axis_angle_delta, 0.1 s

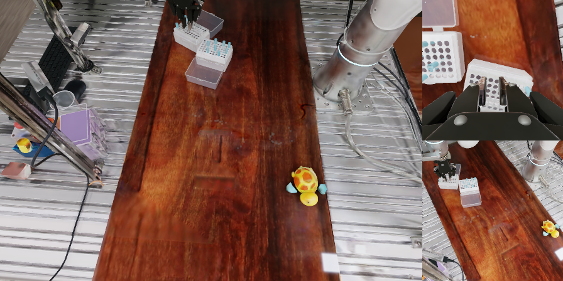R 543 -155 107, 1 1 -100, 95 -31 1, 16. Camera 399 597 691, 4 -45 -89, -100 -7 0

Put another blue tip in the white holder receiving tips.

position: -7.1 4.0 -0.7; rotation: -0.02 0.08 1.00 12.0
